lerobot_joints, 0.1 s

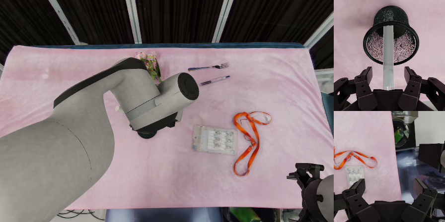R joints 0 -40 0 -152 1 113 44, 337 -248 310, 1 0 -100, -100 -1 -1, 85. L joints -1 21 -16 -119 43 120 0, 540 194 123, 0 53 -85, -100 0 0, 58. Camera 307 28 850, 35 7 -94, 16 -99 -2
{"right_j1.pos": -0.1, "right_j2.pos": -39.7, "right_j3.pos": 0.2, "right_j4.pos": -152.5, "right_j5.pos": 0.5, "right_j6.pos": 113.3, "right_j7.pos": 44.2, "right_grip.pos": 100, "left_j1.pos": -0.7, "left_j2.pos": 20.6, "left_j3.pos": -16.3, "left_j4.pos": -119.4, "left_j5.pos": 42.7, "left_j6.pos": 120.3, "left_j7.pos": -0.4, "left_grip.pos": 68}

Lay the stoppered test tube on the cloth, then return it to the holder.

{"right_j1.pos": -0.1, "right_j2.pos": -39.7, "right_j3.pos": 0.2, "right_j4.pos": -152.5, "right_j5.pos": 0.5, "right_j6.pos": 113.3, "right_j7.pos": 44.2, "right_grip.pos": 100, "left_j1.pos": -0.5, "left_j2.pos": 20.0, "left_j3.pos": -16.5, "left_j4.pos": -119.8, "left_j5.pos": 42.6, "left_j6.pos": 120.3, "left_j7.pos": -0.3, "left_grip.pos": 68}
